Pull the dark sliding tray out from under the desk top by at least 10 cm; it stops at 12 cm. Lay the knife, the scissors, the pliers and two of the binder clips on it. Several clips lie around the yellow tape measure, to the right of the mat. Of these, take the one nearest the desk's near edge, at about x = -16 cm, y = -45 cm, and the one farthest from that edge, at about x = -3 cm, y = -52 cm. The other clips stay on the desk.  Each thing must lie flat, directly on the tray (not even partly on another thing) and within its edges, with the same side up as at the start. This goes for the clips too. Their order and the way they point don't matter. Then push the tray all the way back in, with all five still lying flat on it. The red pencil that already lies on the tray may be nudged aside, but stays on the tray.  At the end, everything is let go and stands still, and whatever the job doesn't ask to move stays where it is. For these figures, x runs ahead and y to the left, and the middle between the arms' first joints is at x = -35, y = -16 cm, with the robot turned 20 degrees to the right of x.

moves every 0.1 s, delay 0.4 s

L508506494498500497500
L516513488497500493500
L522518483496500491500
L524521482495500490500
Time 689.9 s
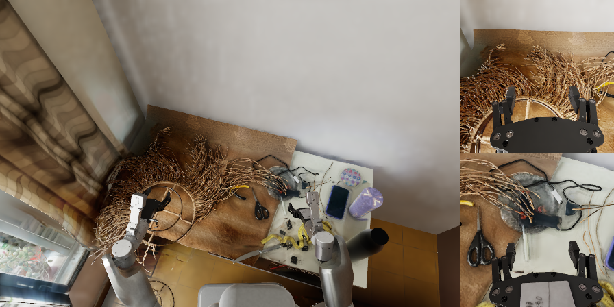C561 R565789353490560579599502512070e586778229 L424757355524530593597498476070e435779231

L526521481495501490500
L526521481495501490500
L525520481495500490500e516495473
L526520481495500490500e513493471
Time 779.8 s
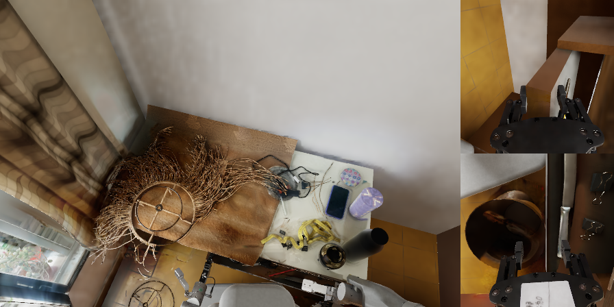C561 R589841269486599504528500596050e635712236 L468864314526542587512409540039e442774207

L503500507
L503500507
L503500508
L503500508
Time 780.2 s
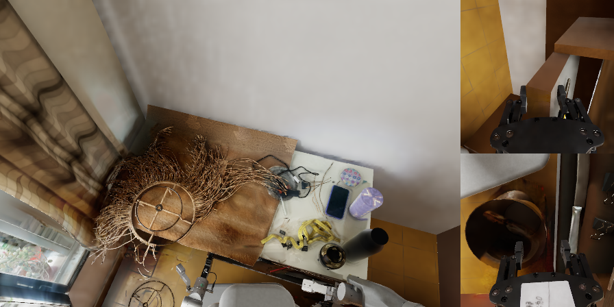C561 R589841269486599504528500596050e635712236 L469864318526541587512409540039e442776210

L502500505
L502500503
L501500502
L501500502
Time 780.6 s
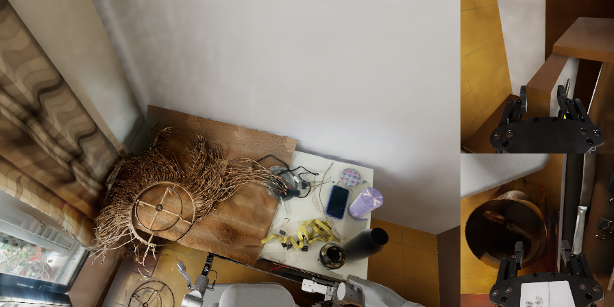C561 R589841269486599504528500596050e635712236 L470864320526541587512409540039e441776211

L501500502
L501500502
L501500502
L501500502
L501500502
L501500502
L501500502
L501500502
L501500502
L501500502499500500525
L501500502499500500525
L501499502500500500522
L503494505502500499506
L503495504
L503496504
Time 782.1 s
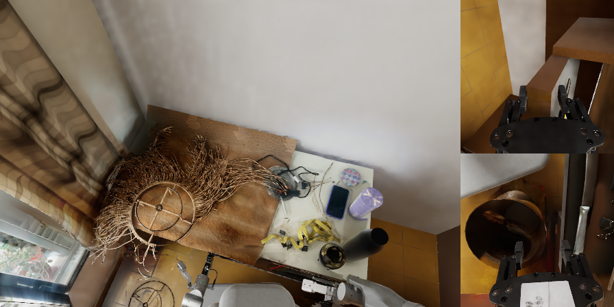C561 R589841269486599504528500596050e635712236 L469866319526544586513410542057e441776212

L503497503
L502499501
L499496492
L496492483
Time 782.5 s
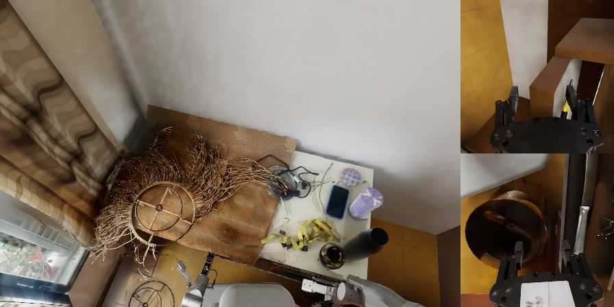C561 R589841269486599504528500596050e635712236 L469865320526543587512410541063e441776212

L494493478500500500505
L493495480500500500505
L494495484
L495496488
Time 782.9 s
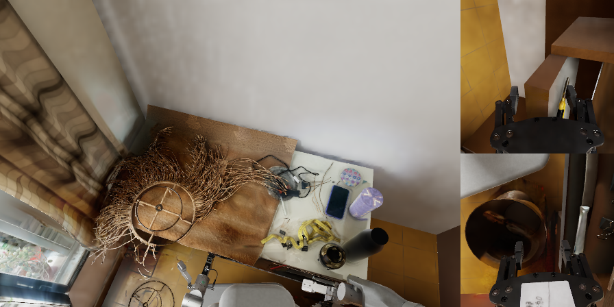C561 R589841269486599504528500596050e635712236 L470862318526542587512409540063e441775210

L497497493
L497498494
L496498494
L496498493
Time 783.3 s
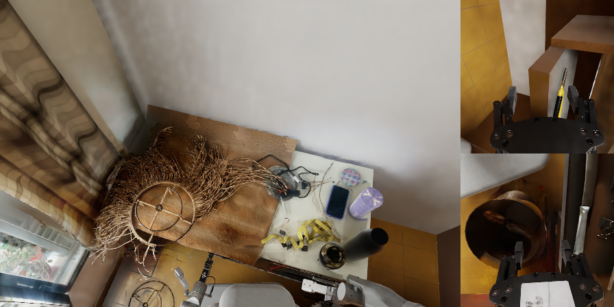C561 R589841269486599504528500596050e635712236 L468861312526542587512409540067e439772204

L496497493
L496497493
L496498494
L497499496
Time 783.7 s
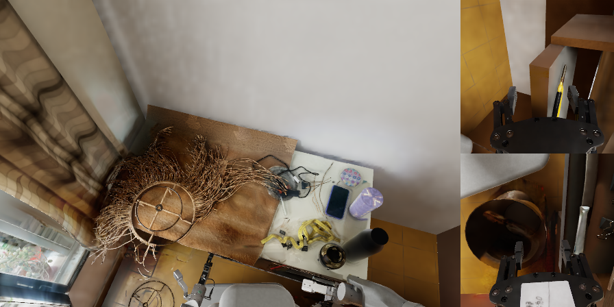C561 R589841269486599504528500596050e635712236 L467860310527542587511409540067e438771202

L498499498
L498500500
L498500500
L497500500
